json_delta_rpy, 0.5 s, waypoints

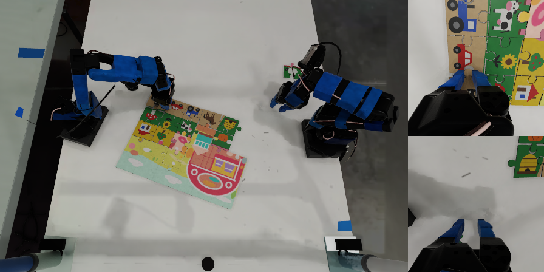R 69 -191 59, 11 18 -98, 28 94 20, 17. L 62 106 18, 0 0 -100, -97 24 0, 10. Camera -262 -18 636, 37 2 -93, 8 -100 1

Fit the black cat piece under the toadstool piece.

{"right": {"position": {"x": 0.1, "y": 0.2, "z": -0.1}, "rotation": {"roll": 0.1, "pitch": 0.0, "yaw": 0.0}}, "left": {"position": {"x": -0.1, "y": 0.3, "z": -3.0}, "rotation": {"roll": -0.7, "pitch": -0.2, "yaw": 0.1}, "grip": 0.07}}
